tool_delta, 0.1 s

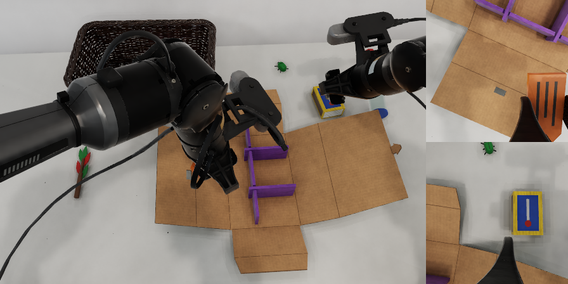R 212 514 404, -9 87 48, 98 0 19, 62. L -24 477 247, 7 99 14, 46 9 -88, 29. Camera 625, -4 86 50, 100 5 0

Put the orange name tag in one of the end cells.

R500500500500500500501 L534527510503507517494
